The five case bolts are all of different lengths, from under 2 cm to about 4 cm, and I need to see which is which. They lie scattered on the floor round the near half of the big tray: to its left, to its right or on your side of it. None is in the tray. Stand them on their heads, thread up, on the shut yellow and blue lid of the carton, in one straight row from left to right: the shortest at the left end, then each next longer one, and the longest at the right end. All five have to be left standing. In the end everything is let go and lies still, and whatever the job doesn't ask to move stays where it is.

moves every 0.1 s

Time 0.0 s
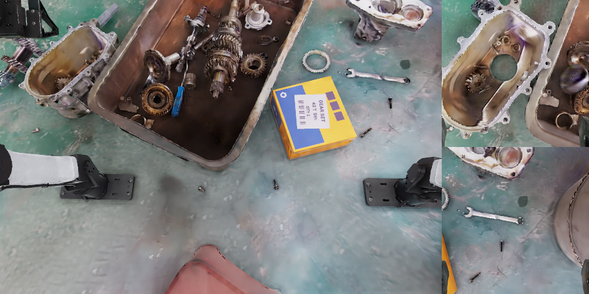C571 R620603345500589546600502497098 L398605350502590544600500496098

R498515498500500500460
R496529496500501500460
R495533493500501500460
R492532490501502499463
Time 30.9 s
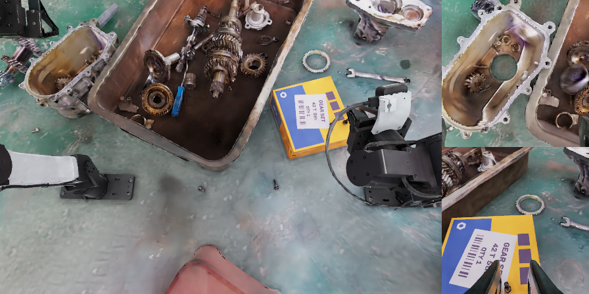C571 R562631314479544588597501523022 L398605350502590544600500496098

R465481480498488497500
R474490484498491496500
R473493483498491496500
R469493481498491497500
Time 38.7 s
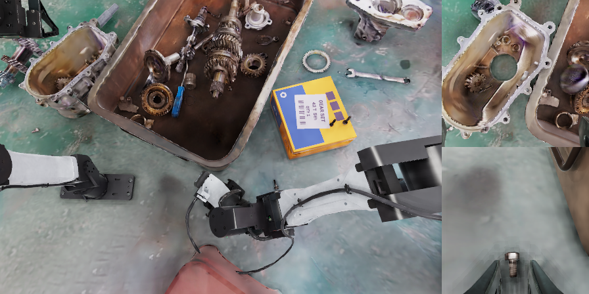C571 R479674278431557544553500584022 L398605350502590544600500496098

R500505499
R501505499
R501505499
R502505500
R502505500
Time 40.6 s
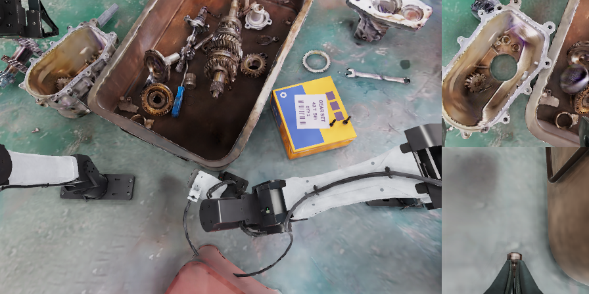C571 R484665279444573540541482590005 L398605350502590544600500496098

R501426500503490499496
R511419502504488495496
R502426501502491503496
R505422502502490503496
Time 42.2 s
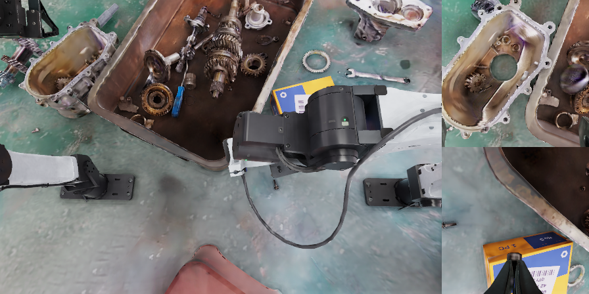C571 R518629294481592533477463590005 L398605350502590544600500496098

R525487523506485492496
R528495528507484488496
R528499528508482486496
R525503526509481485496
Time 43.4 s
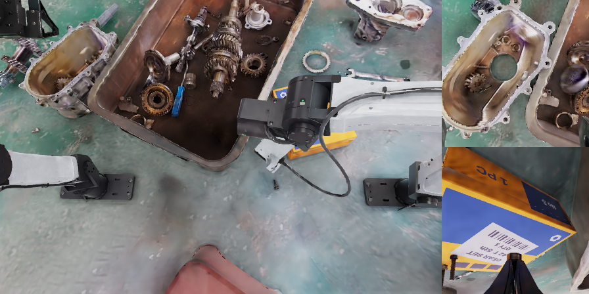C571 R535644313515588544423482562005 L398605350502590544600500496098

R504503511510487488496
R503502509510487488496
R502503507509488489496
R502502506509489490496
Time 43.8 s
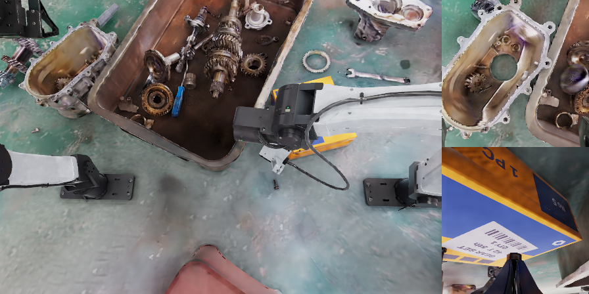C571 R537649316524583551415493551005 L398605350502590544600500496098

R500500504508489491496
R499500503508489491496
R499498503508490493496
R500498503507491494496
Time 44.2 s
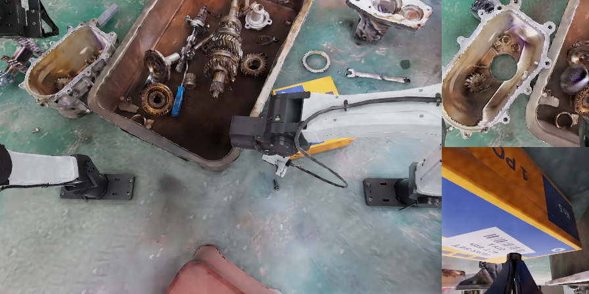C571 R537651317528579555410500544005 L398605350502590544600500496098

R500498503507491495496
R499498502507492496496
R499497501506494498496
R498494500505496500496
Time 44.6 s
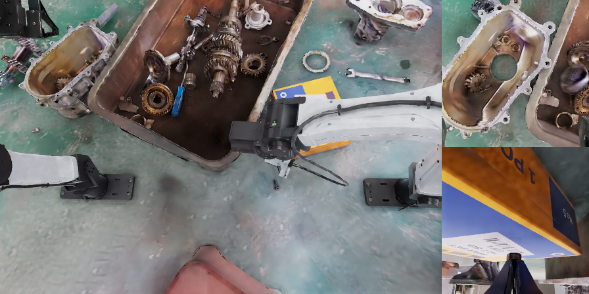C571 R537652317529576558408504540005 L398605350502590544600500496098

R498493500505497501496
R497493500505497501496
R497493500505497502496
R499494500504498501496
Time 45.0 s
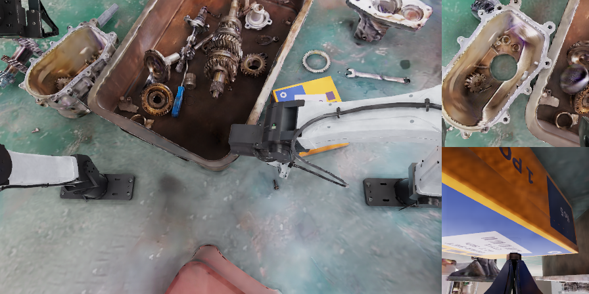C571 R537652317528574561408504538005 L398605350502590544600500496098

R500494501502499501496
R499494501
R499495500
R499496500
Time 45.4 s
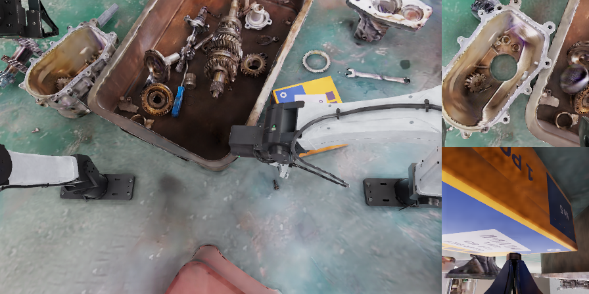C571 R537652317528573562407504538005 L398605350502590544600500496098

R499496500
R500496500
R500497500
hold
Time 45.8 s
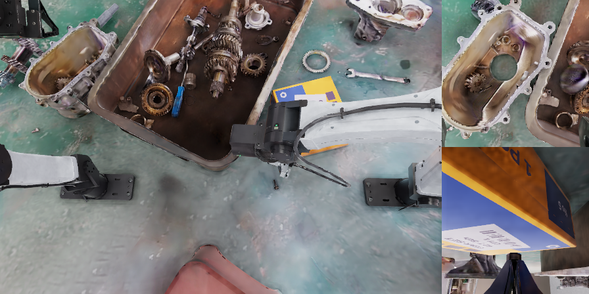C571 R537651317527574562407502538005 L398605350502590544600500496098

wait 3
R500505499
R500510499
R501512499
R503513498
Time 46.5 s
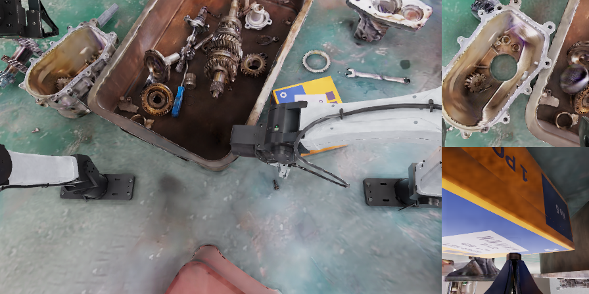C571 R536652318526574562407501538005 L398605350502590544600500496098

R503512498
R503512498
R503513498
R503513498
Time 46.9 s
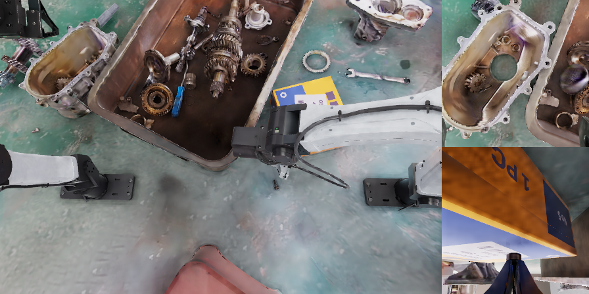C571 R537654317525574562407500538005 L398605350502590544600500496098

R503513498
R502510498
R502509498
R502508498
R502508498
R502508498
R502508498
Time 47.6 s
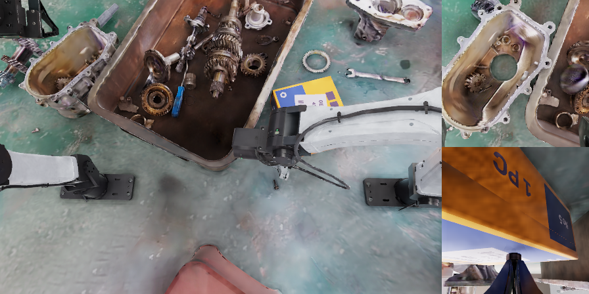C571 R537655317525574562407500537005 L398605350502590544600500496098

R502508499
R501507499
R501506499
R501505499
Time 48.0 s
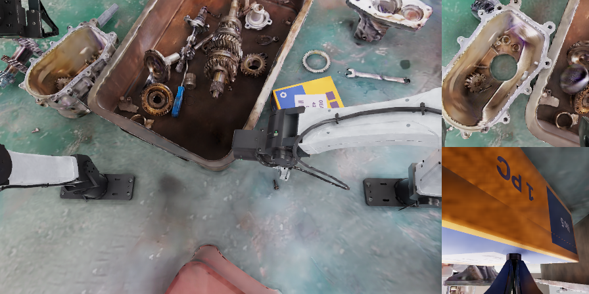C571 R537656317526574563407501537005 L398605350502590544600500496098

R501505499
R500503500499500499518
R500500500499501500518
R500500500499501500513
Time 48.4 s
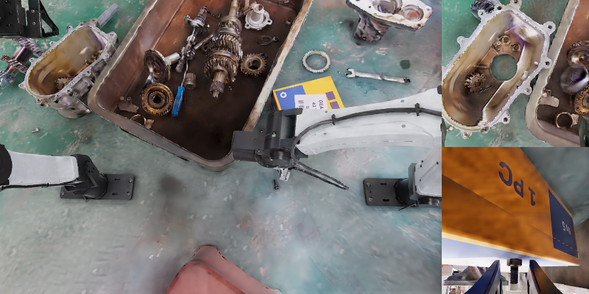C571 R537657317527573563407503537022 L398605350502590544600500496098

R499498500
R498497500
R498497500
R498497500
R498497500
R498497501
R498497501
R498497501
R498497501
R498497501
R498497500
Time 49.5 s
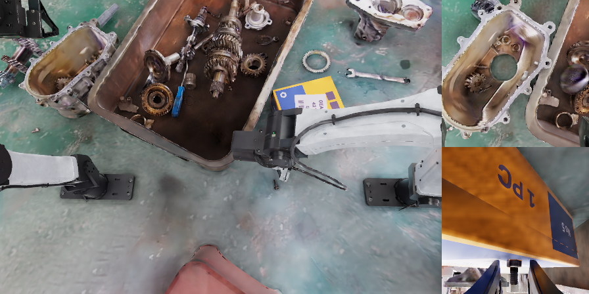C571 R537657317527574562407502537022 L398605350502590544600500496098

R498497500
R499498500
hold
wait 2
R500488500
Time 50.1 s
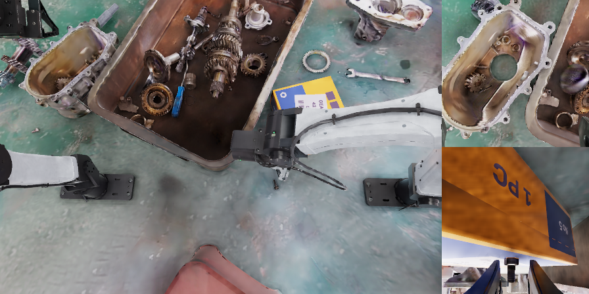C571 R537656317527574562407502537022 L398605350502590544600500496098

R500478500
R493469489493498503500
R487465478486496506500
R483474468480495508500
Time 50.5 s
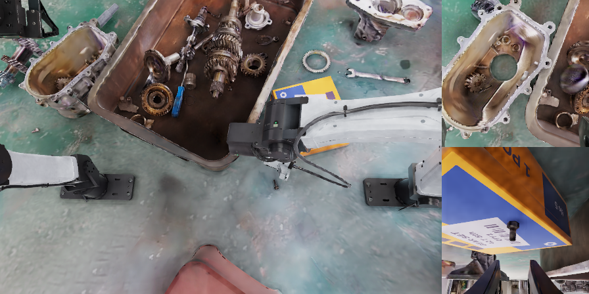C571 R535647314525578557407503537022 L398605350502590544600500496098

R482487460477493508500
R486503457475492505500
R488510456474492504500
R490513459473492505500
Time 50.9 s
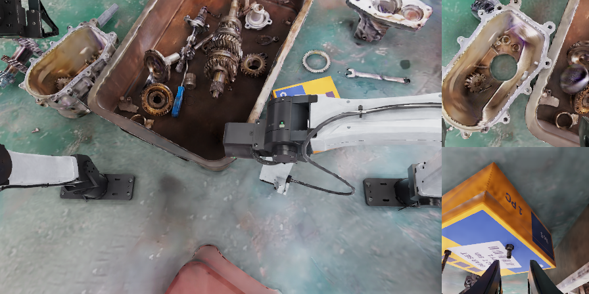C571 R530647303518591538405505531022 L398605350502590544600500496098

R491514461473492506500
R493516465473491506500
R499520468473491504500
R503523472473490503500
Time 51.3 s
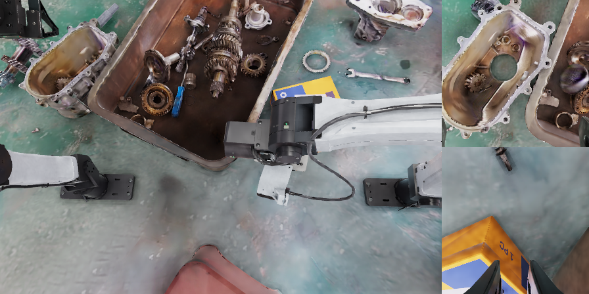C571 R526652293508598516403504523022 L398605350502590544600500496098

R505524477472491503500
R505521481472491503500
R505519482472491504500
R504517484472491505500
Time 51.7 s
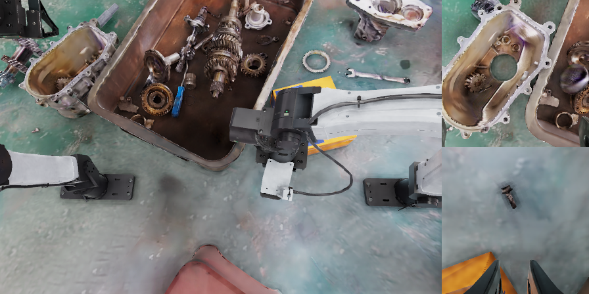C571 R525657290503600495402504518022 L398605350502590544600500496098

R505517485472491505500
R505513487479492503500
R505514487482493502500
R505517488483493501500
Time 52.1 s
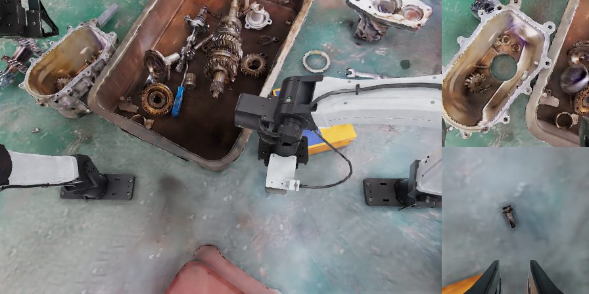C571 R525659288497596474401500511022 L398605350502590544600500496098

R506517491487495499500
R506517493490497499500
R506517492493498499500
R507518493495499498500
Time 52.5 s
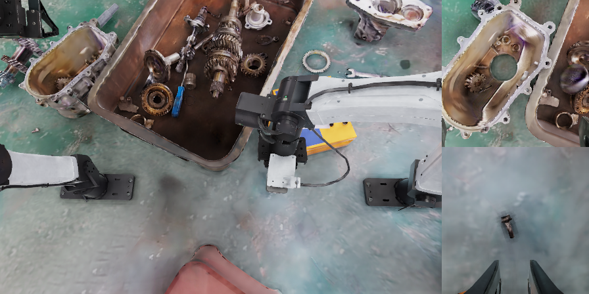C571 R525661287496595468400499508022 L398605350502590544600500496098

R507519494496499497500
R507516495496499497500
R508514494496499496500
R508513494496499496500
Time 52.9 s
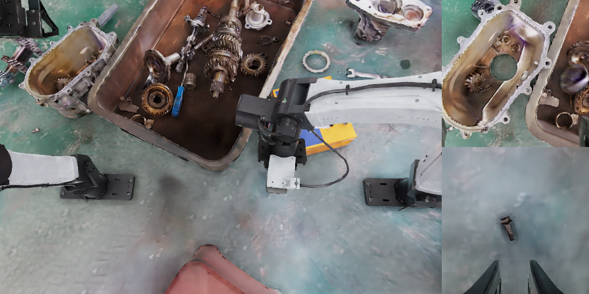C571 R525663286496594467400499508022 L398605350502590544600500496098

R507512495496499497500
R507512495496499497500
R507512495496499497500
R506509496497499497500
R503505498
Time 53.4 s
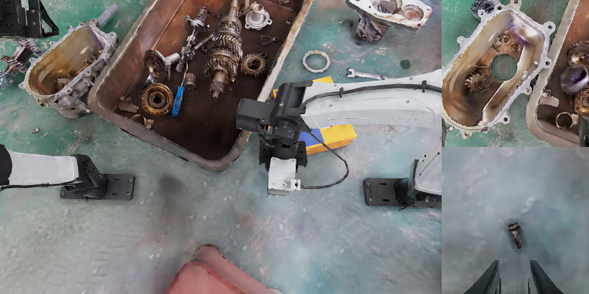C571 R526665285499594465400502508022 L398605350502590544600500496098

R501502499
hold
hold
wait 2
R500508499500501500500
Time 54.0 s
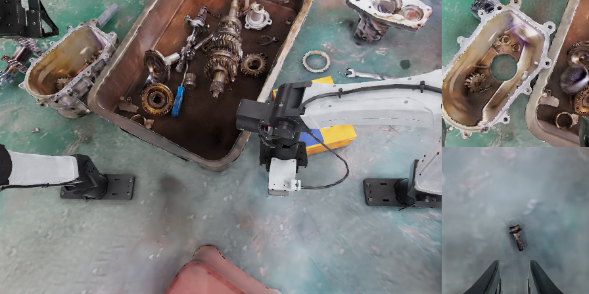C571 R526666285499593464400502507022 L398605350502590544600500496098

R499514497
R501512496500502499500
R501511495
R499509494
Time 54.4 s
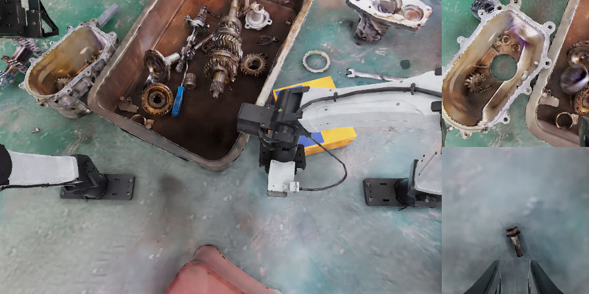C571 R526670285498593464400501508022 L398605350502590544600500496098

R500510494500503499500
R500509494500503499500
R501506494
R502505493
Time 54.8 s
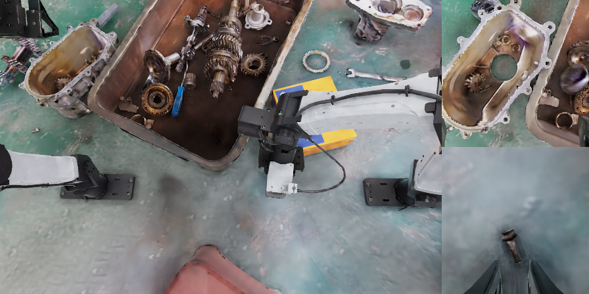C571 R526673285497593464401500510022 L398605350502590544600500496098

R501505494
R501505494
R501506493
R501506493
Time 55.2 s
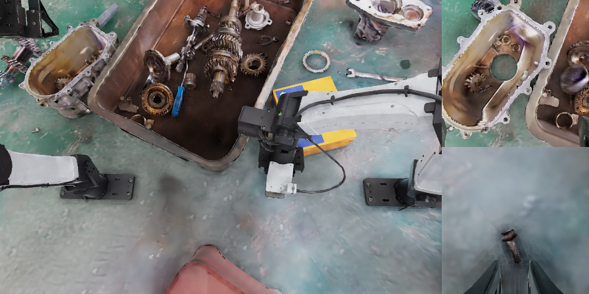C571 R526673285496593465401501511022 L398605350502590544600500496098

R501506493
R501508493
R501509493
R502509492
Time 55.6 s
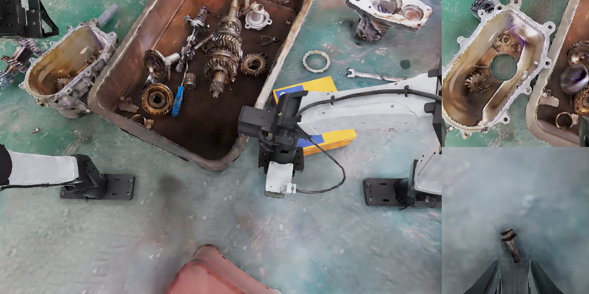C571 R526673285496594465401501512022 L398605350502590544600500496098

R502509492
R502509492
R502509492499498498500
R502509492499498498500
R502509492
R502509492
R502509492
R501502493
R500495495
R499495492
R497495490
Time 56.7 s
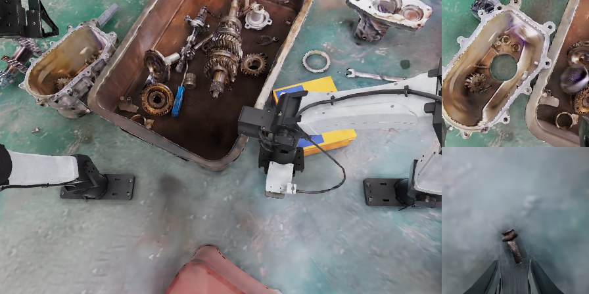C571 R526673285497593465401501512022 L398605350502590544600500496098

R496495491
R496495493
R496495495
R496495496
R496495496
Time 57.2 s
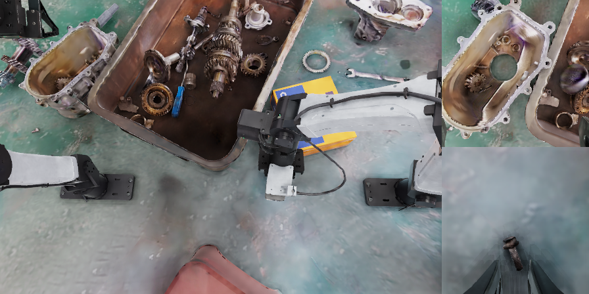C571 R526673283498593464401502511022 L398605350502590544600500496098

R496495496
R495495497
R495495499
R496496500
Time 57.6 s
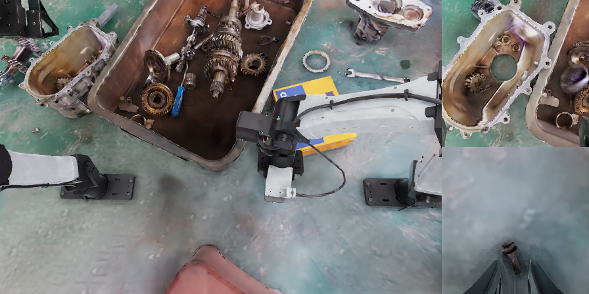C571 R525672282498593464401502510022 L398605350502590544600500496098

R498498500
hold
R499501500
R499502500
R500504500
R501506500
R502506500
R503506500
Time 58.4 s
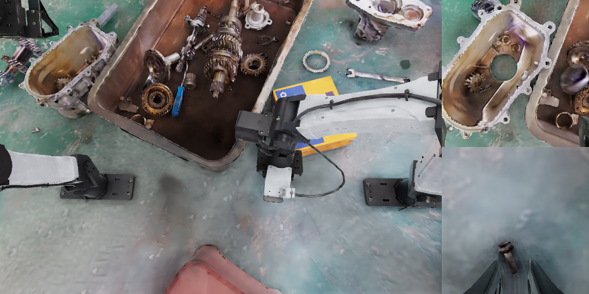C571 R525672282497593464401501511022 L398605350502590544600500496098

R503506500
R503506500
R503506499
R503506499
R504505499
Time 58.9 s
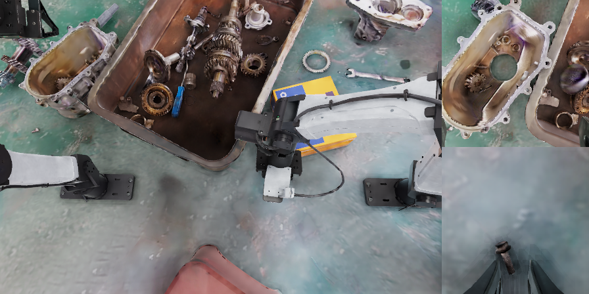C571 R524673282497593465401501511022 L398605350502590544600500496098

R505505499
R505504499
R503502500
hold
